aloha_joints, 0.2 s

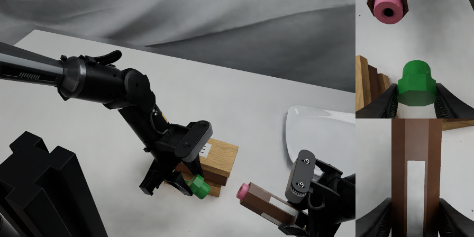R joints 1 78 -35 34 53 -101, 200 -194 115, 6 45 -89, 99 -14 -1, 42. L joints -32 99 -55 -45 43 98, 206 -9 122, -7 -56 -83, -96 26 -9, 36. Camera -100 -86 616, 66 23 -72, 32 -95 0
[-0.567, 1.720, -0.967, -0.794, 0.747, 1.719, 0.36, 0.016, 1.365, -0.603, 0.596, 0.926, -1.771, 0.42]

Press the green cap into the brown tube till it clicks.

[-0.557, 1.805, -1.052, -1.044, 0.796, 1.787, 0.25, 0.016, 1.365, -0.603, 0.596, 0.926, -1.771, 0.31]
